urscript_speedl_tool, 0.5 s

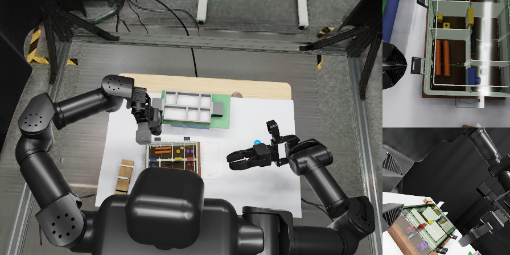R 161 1111 241, -97 8 -22, -9 72 68, 39. L -121 1189 384, 17 98 -13, -98 17 -4, 0. Camera 1252, 1 95 32, 100 -1 0

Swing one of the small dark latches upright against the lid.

speedl(in_tool([0.000, 0.000, 0.000, 0.00, 0.00, 0.00]), a=5) # right
rq_move(147) # right
speedl(in_tool([0.041, -0.003, -0.015, 0.00, 0.00, 0.00]), a=5) # left
rq_move(255) # left
